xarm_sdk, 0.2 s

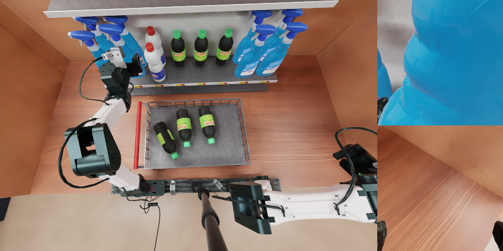R 98 -503 314, 51 -63 -58, -78 -63 -1, 93. L 561 297 251, 99 -2 -13, 0 -99 13, 85. Camera 64 27 792, 30 1 -95, -2 -100 -1
right.set_servo_cartesian([97.8, -503.0, 314.0, -179.4, -54.4, -51.8])
right.set_gripper_position(849)
left.set_servo_cartesian([560.8, 297.0, 251.5, 136.2, -79.5, 43.2])
left.set_gripper_position(771)

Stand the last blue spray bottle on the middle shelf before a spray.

right.set_servo_cartesian([97.7, -503.2, 313.9, -179.5, -54.4, -51.8])
right.set_gripper_position(850)
left.set_servo_cartesian([558.9, 297.2, 244.8, 138.6, -78.8, 40.8])
left.set_gripper_position(407)
